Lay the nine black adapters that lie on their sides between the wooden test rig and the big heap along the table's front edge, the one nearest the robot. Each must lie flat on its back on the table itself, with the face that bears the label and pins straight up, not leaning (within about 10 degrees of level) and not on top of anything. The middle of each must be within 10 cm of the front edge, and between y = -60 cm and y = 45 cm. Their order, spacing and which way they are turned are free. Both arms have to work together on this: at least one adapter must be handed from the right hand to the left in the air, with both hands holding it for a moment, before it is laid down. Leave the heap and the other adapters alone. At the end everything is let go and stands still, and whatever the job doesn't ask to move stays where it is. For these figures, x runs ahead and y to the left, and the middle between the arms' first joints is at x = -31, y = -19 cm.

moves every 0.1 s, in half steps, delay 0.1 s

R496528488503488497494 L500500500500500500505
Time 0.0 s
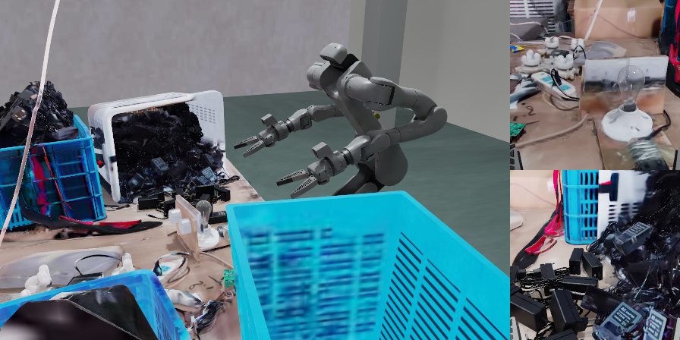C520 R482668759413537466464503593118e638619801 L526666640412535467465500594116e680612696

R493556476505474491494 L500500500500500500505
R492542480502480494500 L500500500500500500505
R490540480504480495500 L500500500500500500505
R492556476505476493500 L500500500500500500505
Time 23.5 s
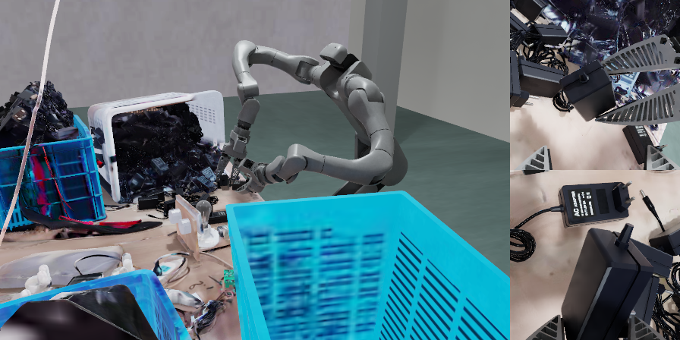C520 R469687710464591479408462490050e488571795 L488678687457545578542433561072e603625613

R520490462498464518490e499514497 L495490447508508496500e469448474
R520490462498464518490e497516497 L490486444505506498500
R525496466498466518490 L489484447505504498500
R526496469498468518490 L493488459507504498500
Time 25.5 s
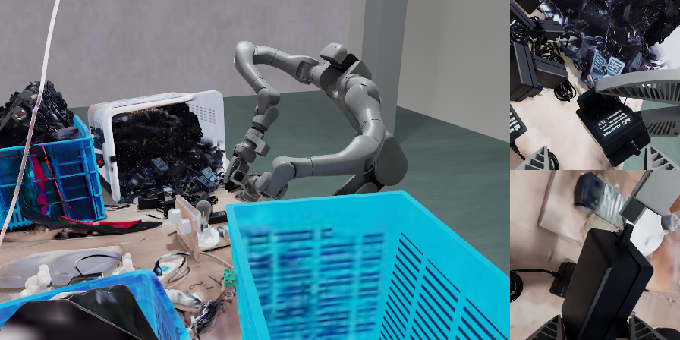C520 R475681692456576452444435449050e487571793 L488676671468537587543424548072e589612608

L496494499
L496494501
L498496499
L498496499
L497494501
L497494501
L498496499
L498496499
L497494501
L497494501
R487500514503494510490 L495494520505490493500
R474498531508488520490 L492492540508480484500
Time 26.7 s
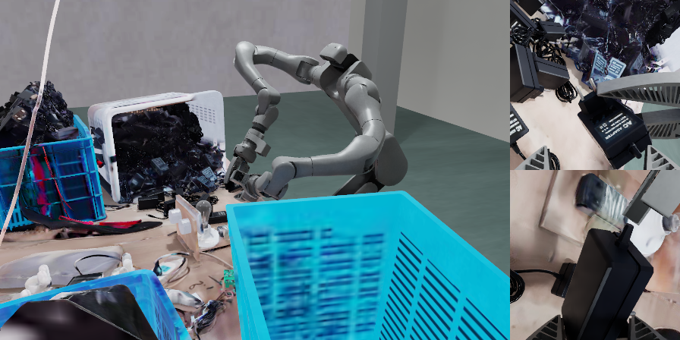C520 R475681692455575451447433447050e487571793 L486674671465537586541423550072e591613608

R472500539510488520490 L505504546509482480500
R473496529508488520490 L511508542510488484500
R476498527507488517490 L506504536509488486500
R476498527507490517490 L505502535507488486500e515504501
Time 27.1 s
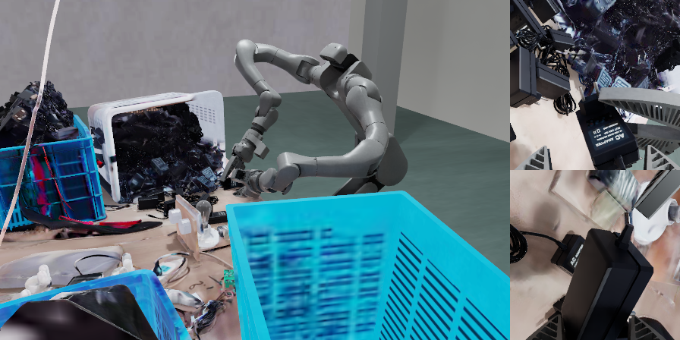C520 R470682699450571451460431440050e488568794 L485674677459537583527418550072e595616609

R476496526507490517490 L506502536507490486500e513498498
R479498524507490515490 L500500523506490489500
R486498516505494510490 L501498515505492493500
R490498511502498507490 L503498516504494495500
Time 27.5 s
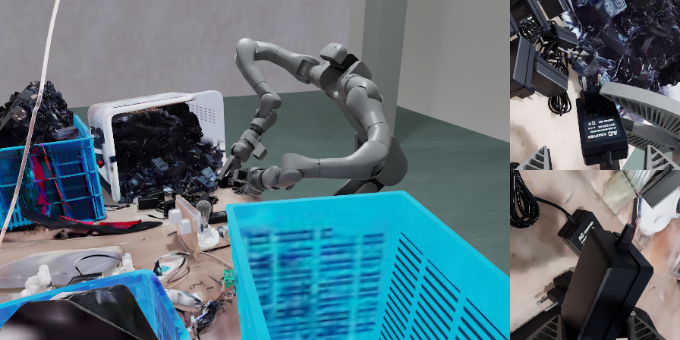C520 R466681703446568450472430435050e488565794 L485674683455537582516413547072e598617609

R490500511502498505490 L500496519505494493500e508490496
R493504514502498505490e501486490 L500498519505494493500e506486496
R494502511502498505490 L499496508501496496500
R495502509 L499494508501496496500
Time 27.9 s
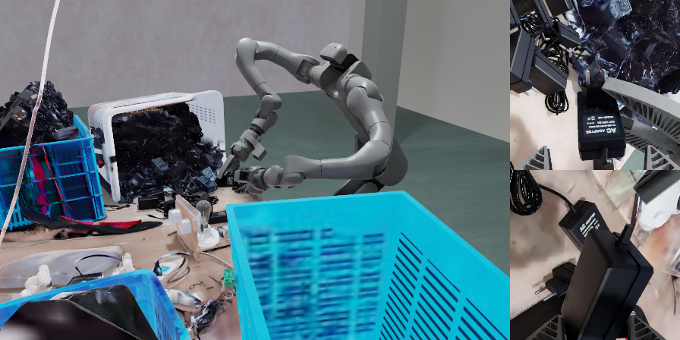C520 R465681704444566450477429434050e488564792 L484674686453536581510412546072e599617609

R490502509503498503490 L502498513502494494500
R490500509 L501496515504494495500
R491498507501500503490 L502496513503496497500
R492498506 L502498507
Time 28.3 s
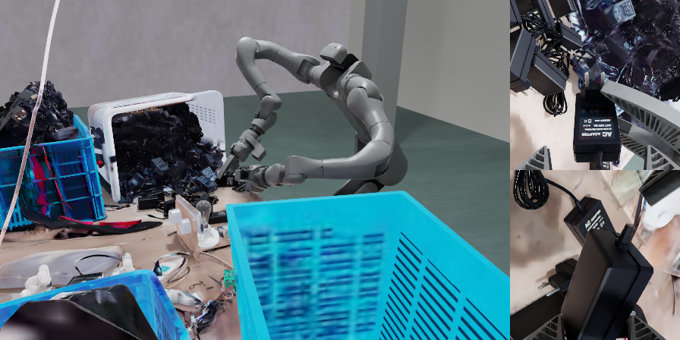C520 R464681705444565450479430432050e489563791 L484674688451537579505411545072e601617609

R494500504 L501496503
R496502505 L501496503
R496502505 L501496503
R496502505 L502496501
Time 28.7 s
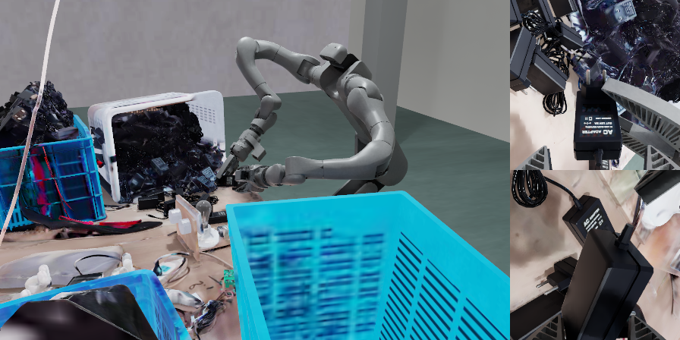C520 R463681705443565450479429432050e489563791 L484674689451537579505411545072e601617609

R496502505 L501496503
R496502505 L501494503
R496502505 L501494503
R496502505 L501496503
R496502505 L501496503
R497502503 L501496503
R497502503 L501496503
L501494503
L500496500
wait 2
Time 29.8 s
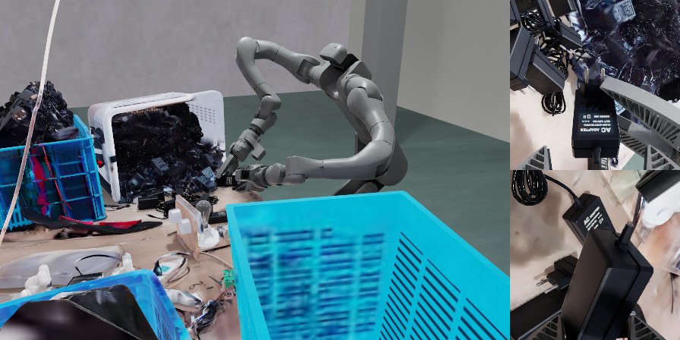C520 R463681706443565450479429432050e489563791 L484674689451536579505411544072e600617609

hold
L486510523499500497500
L471522547498500495500
L476510538
L477502530
L474514533
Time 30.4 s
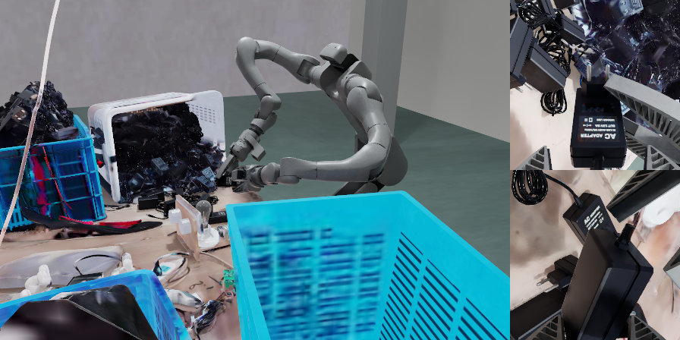C520 R463681706443565450479430432050e489563791 L481677695452539579503411546072e597621611

Re501488490 L479512531
Re502488488 L486506516
R499494496 L492506504497500501460
R498496499 L496506499497500501460
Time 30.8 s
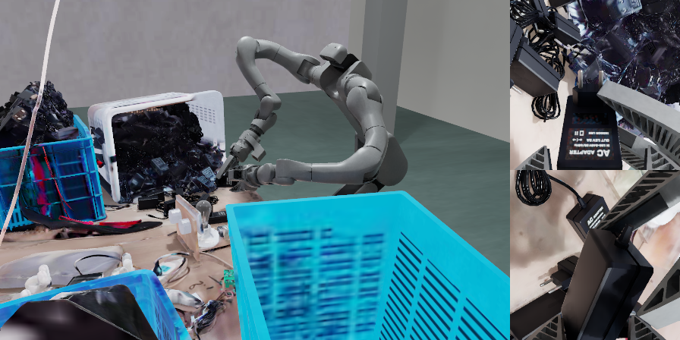C520 R463681706443566450479430432050e489562790 L478679700452538579503411545065e594624612

L498502499500500500460
L497498501500500500460
L497498501500500500460
L497498501500500500460
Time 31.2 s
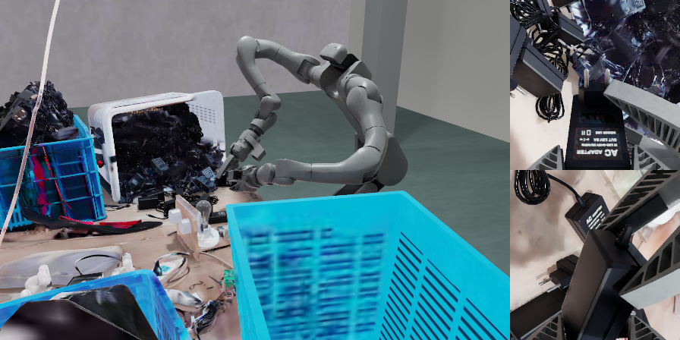C520 R463681706443565450479430432050e489562790 L477680700452539579503411546052e593624612

R501498498500498500521
R501498498500498500521
R501498498500500500520
R501500498500500500505
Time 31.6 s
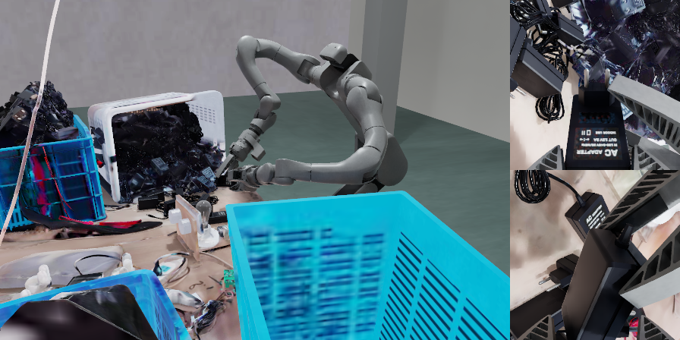C520 R463681706443565450479430432067e489561790 L477680700452539579503411546052e593624612

hold
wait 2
R519480513
R534460529
R527458524
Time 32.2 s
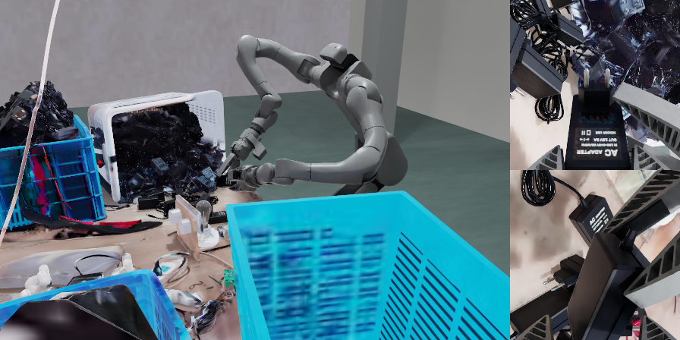C520 R467678709444566450479430432069e490559792 L477679700452539579503411546052e593624613

R512470521498508495500 L513528505
R504476525498514489500 L526554511
R504478514498510489500e520460522 L530558512
R492484510496514486488e522460522 L530546523490498505490
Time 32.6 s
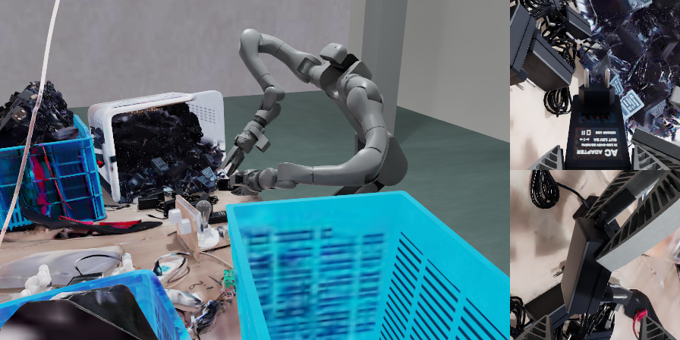C520 R469674713444568453472431433069e493555797 L480685701452539578503411546052e595626613

R483492513497522480488 L530540536481496510490
R473492512495526477493 L529526544472492513490
R472490507495526477500 L525510549468490514490
R473488503495524477500 L525498555467492516490e546528520
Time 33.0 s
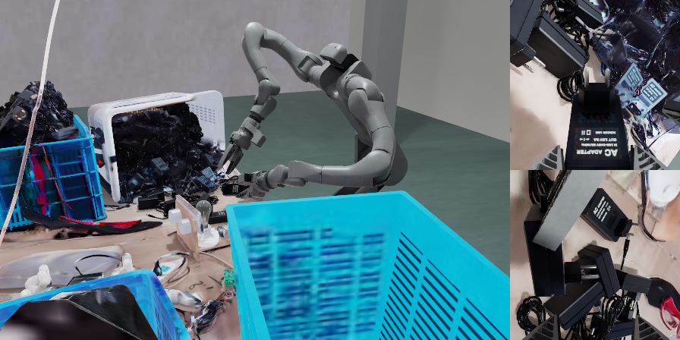C520 R466674717450577461449437441057e497549804 L484692709444548568507421561052e604630616

R473488503493524476500 L525498555466492518490e535538527
R471488505493526476500 L523492561468492518490
R473490505495526477500 L522490563469492517490
R473490503495524477500 L516486558468490518490
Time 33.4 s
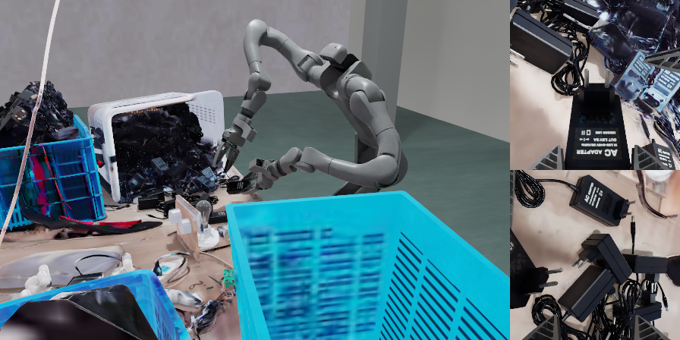C520 R462674719457584467431446452057e499548809 L488693718435556552510439578052e609636620

R475492504493524476500e503514522 L514482558468490518490
R474494502493524476500e500520517 L512480557470490519490
R478502503493526476500 L512478557470492519490
R481510500493526476500 L512482555468492518490
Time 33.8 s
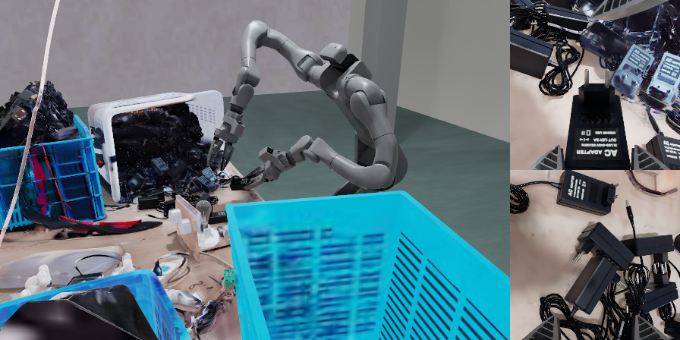C520 R458673721466590471416458467057e500550812 L492693728425558533510461592052e608649633

R482514498493524478500 L511480555468490518490e509568620
R483516494491524478500 L504484542476492515490e523552610
R484518492492526476500 L513496536485494507490
R484520492492526476500 L510498525485494507490
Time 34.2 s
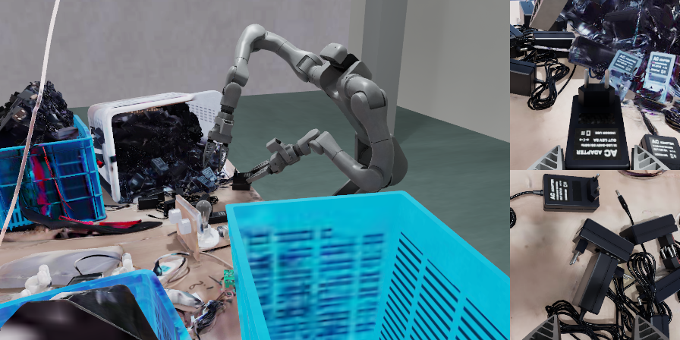C520 R454676721477593472404473488057e497555811 L494690738417554516508483598052e608661654

R483522494491524478500 L507496524482494509490e517518567
R486522493491524478500 L505514523482494509490e527516569
R484520492491526478500 L513538534483496507490
R487516493493520483500 L508552520488496504490
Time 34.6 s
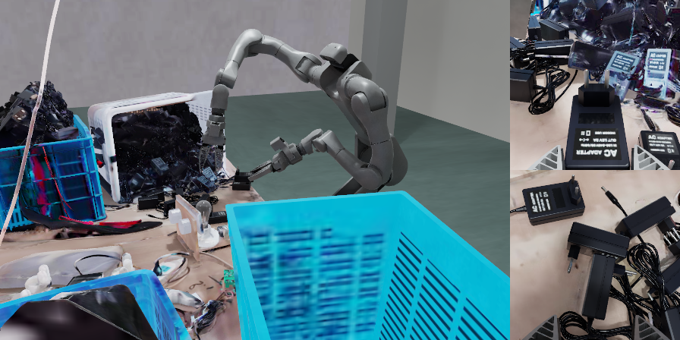C520 R451680720486594470401487504057e495559810 L496693743414551507506495600052e611663665

R491512495496512488500 L499550502495498502490e534500523
R496510494497510490500e493522495 L495540496e546498520
R496506494498508493500e494520498 L508540503
R499510502498506493500 L504530501
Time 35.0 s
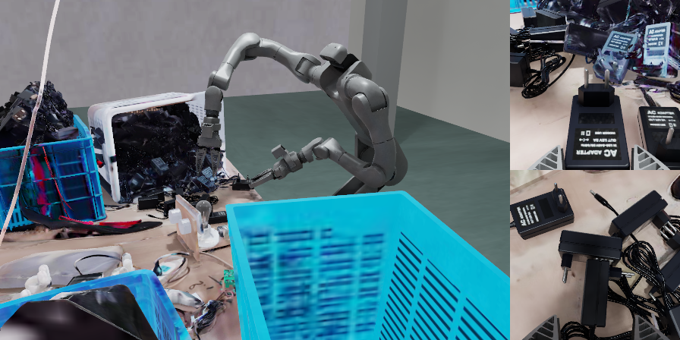C520 R449682718491594468401496515057e493563809 L496703745414550505505499600052e616664670

R499506502498504495500 L499516496e533498520
R501502498499504496500 L498512495e539496527
R499500496499504496500 L508516503
R499502497 L504514501
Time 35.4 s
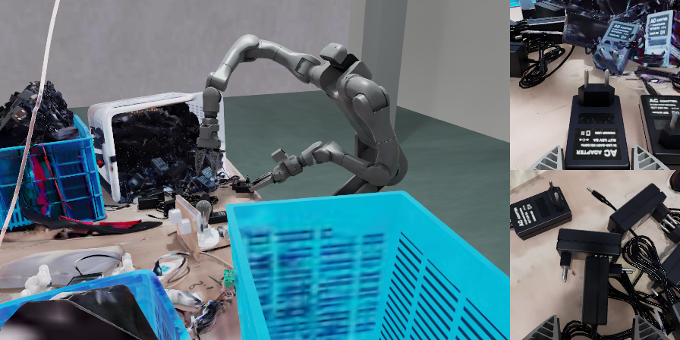C520 R449682719493594468402499517057e493565808 L496707745414550505505499600052e620663672

R501502498499504497500 L497510497
R501502496 L498508495e525496519
R499502497499502497500 L498506495e528496523
R496502499 L506512502
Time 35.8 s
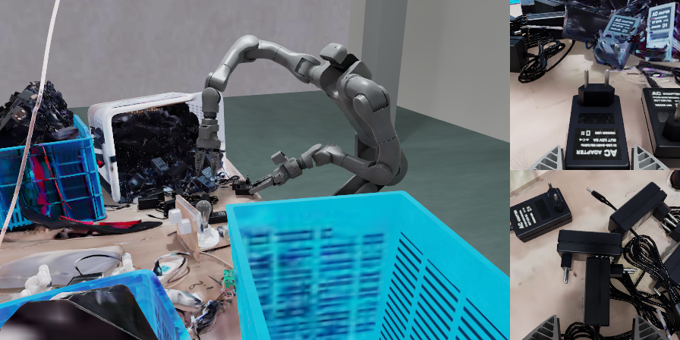C520 R449683718494594467402500519057e493565808 L496709744413550505505499600052e622663674

L502506501
R501498496 L497498497
R501498496 L497498497
R501498496 L497498497
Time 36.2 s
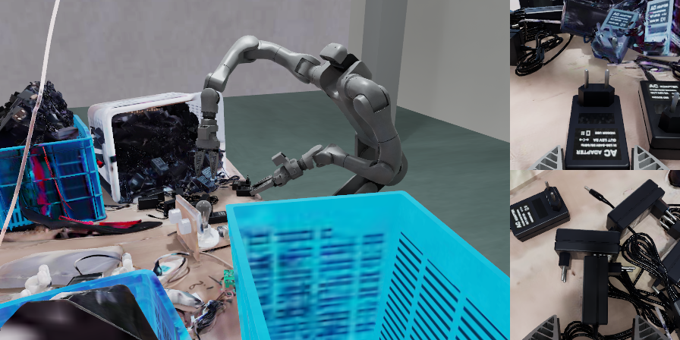C520 R449683719494594467402501520057e493566808 L496710745413550505505499600051e624663675

R499498496 L498498495
R499498496 L498498495
R501498496 L498498495
R501498496 L497496497
R501498496 L497496497
R501498496
R499498496
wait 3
R499526485498502499492 L500502500
R495552473498502499492 L500504500
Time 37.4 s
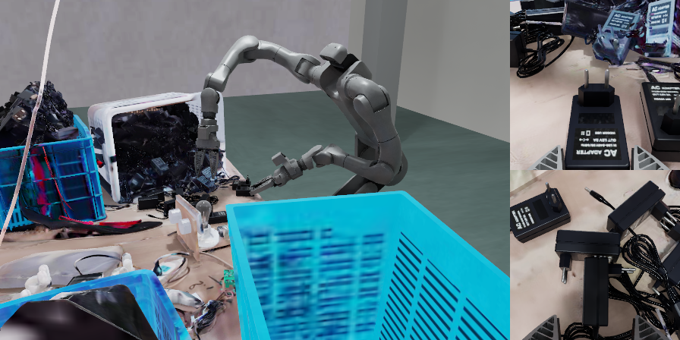C520 R448684717494594466402501520053e492567807 L496710744413550505505499600051e624663675

R500554477 L500506500
R500556477 L500504500499498502514
R497564473 L501502498500498500514e515498512
R499558478 L503502499500500500513e515496512
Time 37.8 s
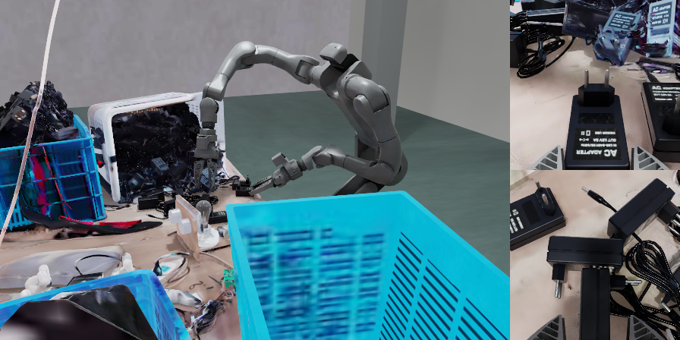C520 R448694713494594466402501520049e489573802 L496710744413549504504499600055e624663675

R502554484e490546480 L510474501501500498507
R499556485e493550483 L515442501500500500505
R501548498 L513426500502500501505
R502528501 L511428498
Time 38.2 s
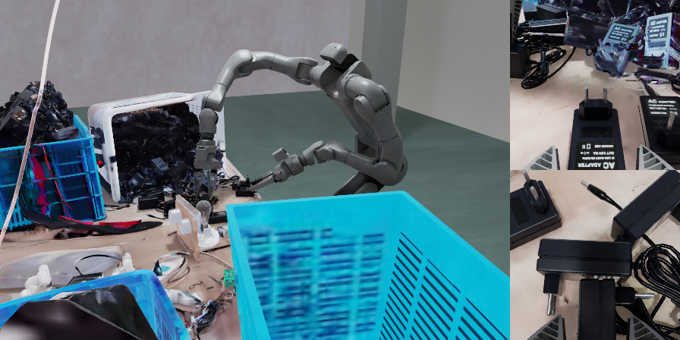C520 R448706709495594466402502521049e488581798 L497701745413549504504499600060e628662678

R497510497 L508446494e521494520
R496506501502498501460 L501456485508504496511e522494503
R494502500499498502460 L499460478515510493511
R498500499500500500467 L495468466524514492508
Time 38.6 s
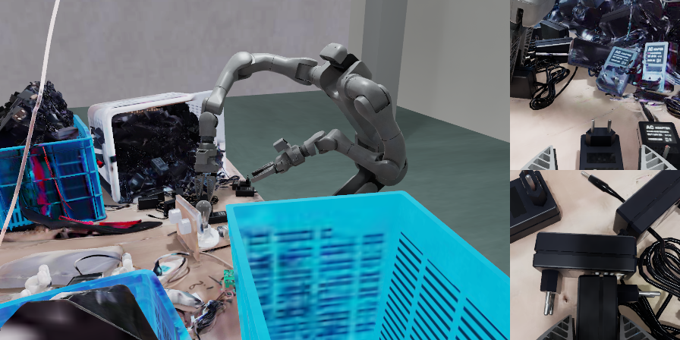C520 R447707708495594466402502520033e487582797 L497690741414550509507494600066e631661677

R499500502500500500467 L495484460527516488505
R496472511500500500467 L498488463525514490505
R493444519 L499488472522514493505
R488436521 L501492479519512494505
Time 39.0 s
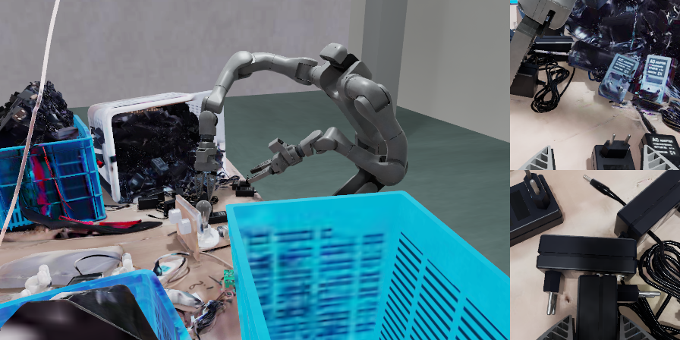C520 R448704709496594466402503520033e488581798 L495688733419553525514477596067e633659670

R494436523501496504490 L498492474522514493500
R500432523501490504490 L496490469527516490500
R498452516501492504490e510484527 L495488479517510493500
R510470508499484508490e512494527 L494486481519512494500
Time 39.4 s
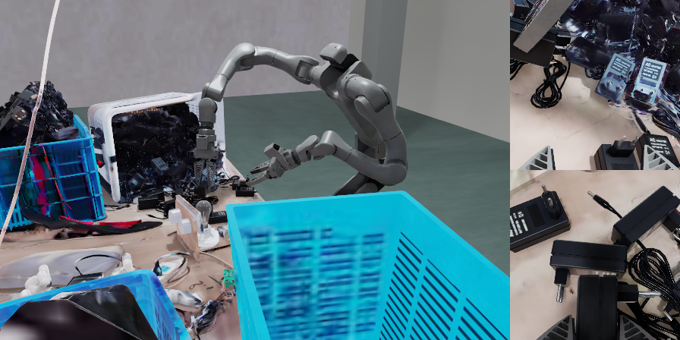C520 R447690712495594465401500515033e490573804 L494687725425552540521462590067e632659664

R533480503499474510490 L492486470527516490500
R541480497497468514490 L485488457527516490500
R540478495497464516490 L485484463529518491500e451492423
R542480494497464514490 L485486457529518491500e449480404
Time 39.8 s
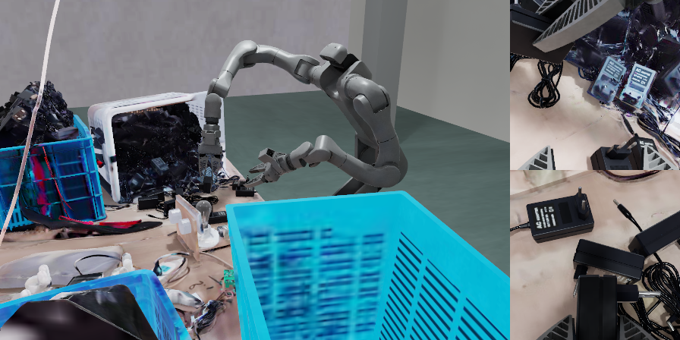C520 R454687713494593463401491493033e492571810 L493683719434546559528442577067e625659657

R542480494497464514490 L486492444525516490500
R542480494497464514490e517496531 L484490448527516490500
R542478494495466513490e517500531 L486488450527516490500e448450399
R543480492495466513490 L484488443527516490500e447436392
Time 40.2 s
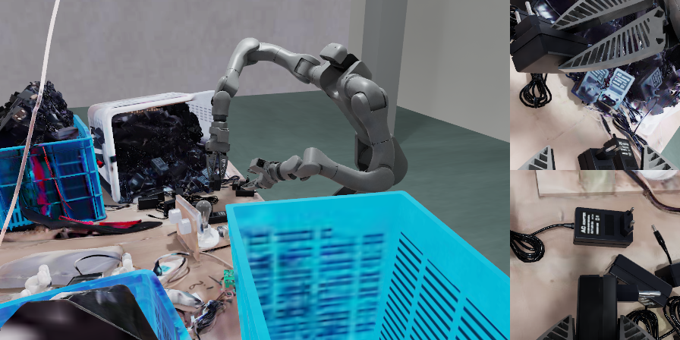C520 R461684712495592461406482470033e495569814 L491682710444539573531428562067e616654642

R544482494497464514490 L482490436525516490500
R542480494497466514490 L481486438525514490500
R536482494496470511490 L479486444522512493500
R527486495497478508490 L480492453513506494500e449440446
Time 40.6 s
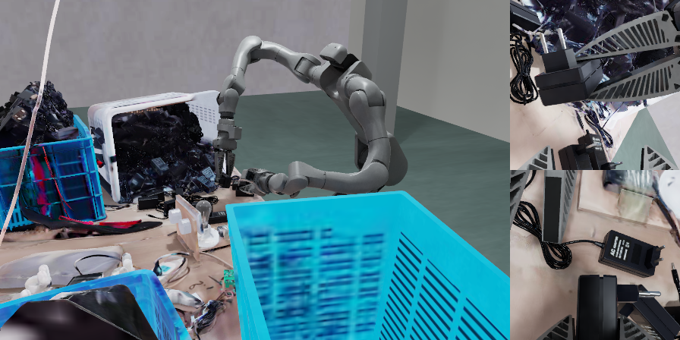C520 R469681710496591458419472449033e498567819 L490679702456526586531414541067e605643626

R522490497498482506490 L482492460510504495500e456446455
R520492498498484506490e508504513 L484490461510504497500
R518492498498486506490e506506513 L486490468509504499500
R516494497498488506490 L488494475507504498500
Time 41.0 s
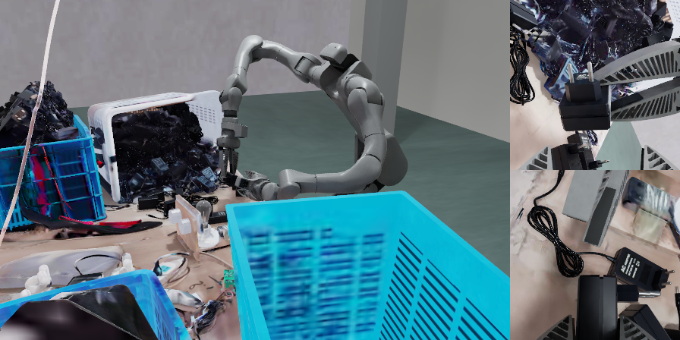C520 R474679710497590456428468439033e499567821 L488678695462518591529409531067e596634619

R514494496499490504490 L490494480505504498500
R508496501499494502490 L491494484
R508498501501494503490 L491496484504500501500e479474486
R510496501501492504490 L495498485506502500500e475472487
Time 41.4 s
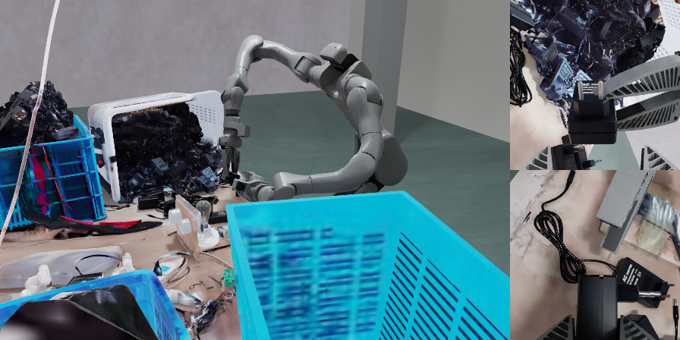C520 R475678709498589455432466435033e500567822 L488678693464516592529408527067e591632617

R513496500499490504490 L489490477504502499500
R510498501499494502490 L489488483
R504500501 L493496491
hold
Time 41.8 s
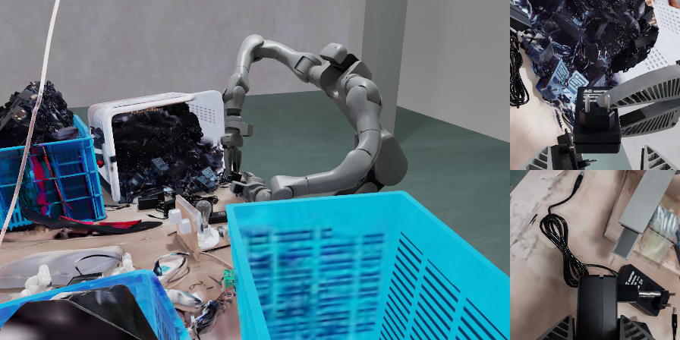C520 R477677709498589455436464432033e500566822 L487676691466513593529407524067e587628616

hold
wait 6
L490504528498502499500
L478506556496504499500
L485498548
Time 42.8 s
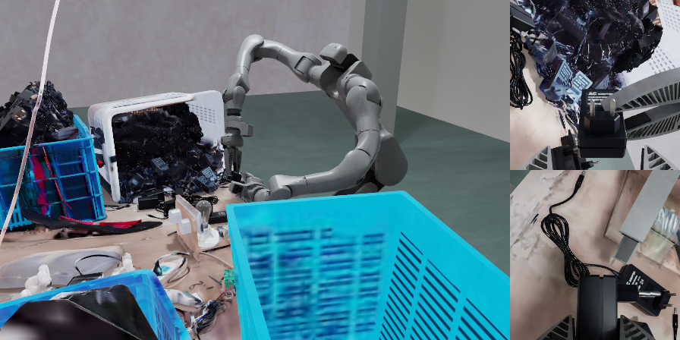C520 R477677709498589455436464432033e500566822 L485678693466515593528408526067e586629617

L487494544
L484500552
L489496545e487504506
L495494528e489496500
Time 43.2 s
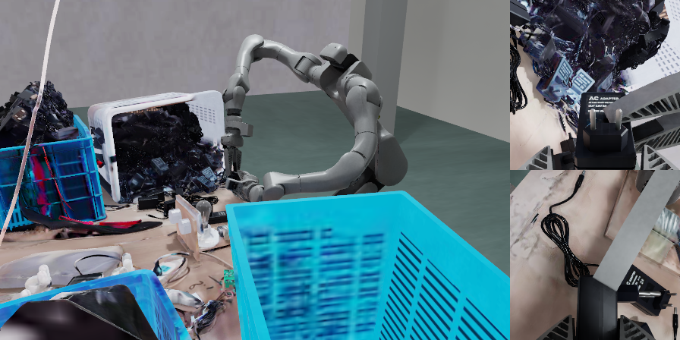C520 R477677709498589455436464432033e500566822 L482679704468515593528407525067e582631619

L492494506499500502460
L493490502499500502460
L497496501500500500460
L497498501500500500460
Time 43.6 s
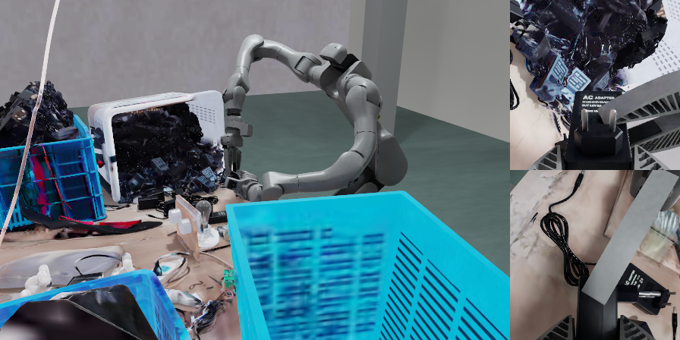C520 R477677709498589455436464432033e500566822 L482679704468516593529408525052e581631619

L499496502500500500460
L499496502500500500460
R502500501500500500516
R502500501500500500516
R502500501500498500515
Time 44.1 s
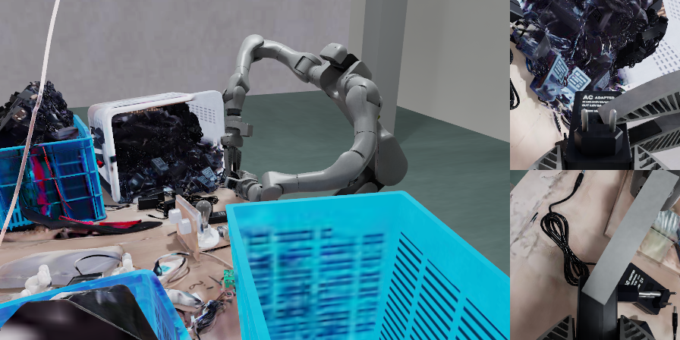C520 R477677709498589455436464432038e500566822 L482679704468516593528408526052e581631619

L499496502
L499494502
R496498501 L499496502
R496498501 L499496502
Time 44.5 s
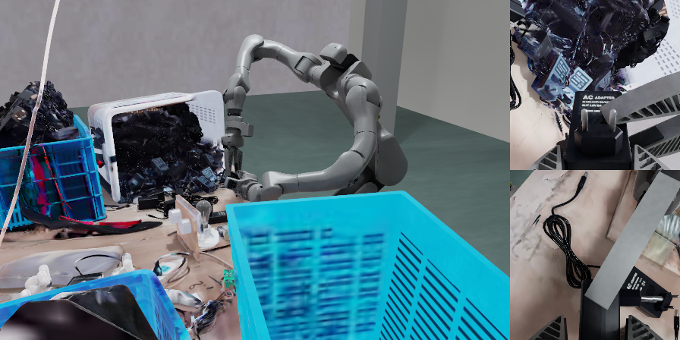C520 R478677709498589455436464432046e501566823 L481679704468516593528408526052e581631619

R495472513 L499496502
R497446527 L499496502
R496448518 L499496502
R483460507508496507516 L507500509490492505490
R477468505516492510516 L515506518478486509490
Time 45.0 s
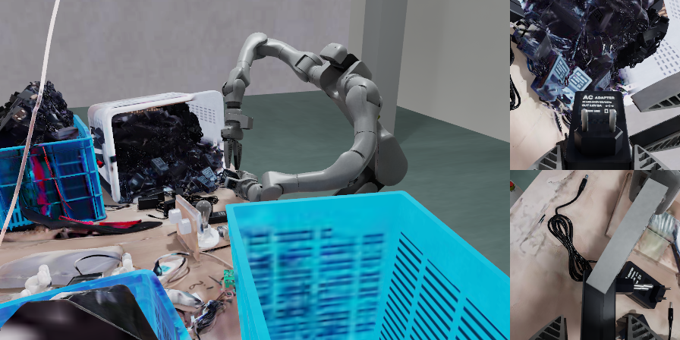C520 R477670713498590457437465431049e504564826 L481678704466517593529408528052e584631619

R472480496518492510509 L536520530471484509490
R472496490518494510500 L539524533469484510490e600512499
R475506487518494510500 L541522535471484511490e592506503
R479510488518492508500e472488441 L534520529469482510490
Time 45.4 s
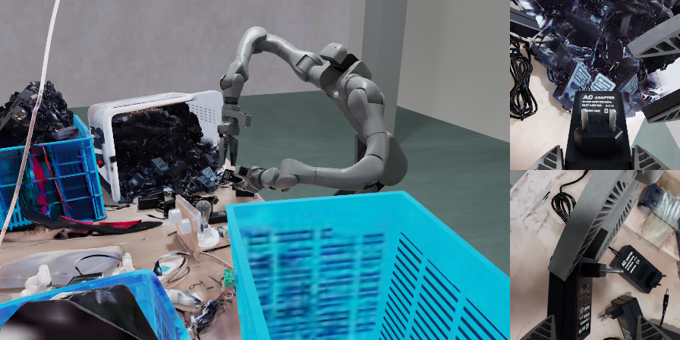C520 R471667712492595469444470423060e499556815 L484681709451534580532421553052e603635619

R481510489518492508500e474492442 L534518531471482509490
R478512490518494508500 L535516533471482511490
R477512488516492508500 L534514531471482511490
R476510485516492508500 L532512530471482511490
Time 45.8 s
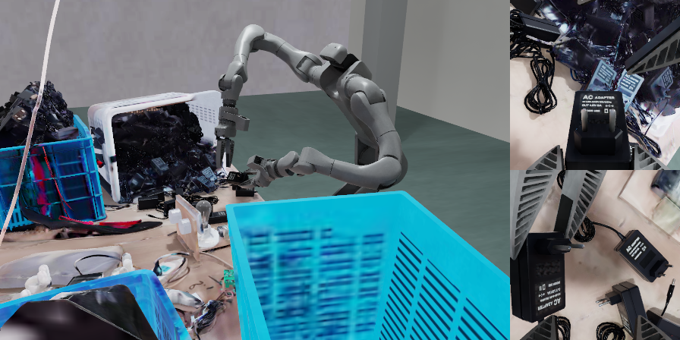C520 R467668711489597479449476417060e495554805 L489684713440546566529436571052e615638622

R479512482516492510500 L528510529470480513490
R478514479516490510500 L527508531470480513490
R478518478516490510500 L525504530470480513490
R480522472516490510500 L522502527470482513490
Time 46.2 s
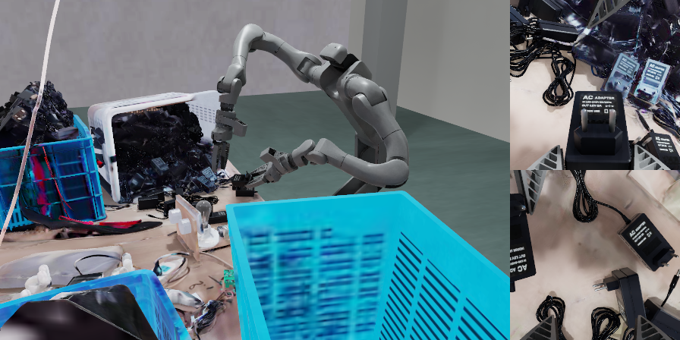C520 R461671707483598491456484412060e492553791 L495688719426554541522461589052e623644631

R482526468516490510500 L521498524472482513490
R480530466515488512500 L518500521472480513490
R481532464513488511500 L518500521472478513490
R483532462514490509500 L517500523469480515490e516548599
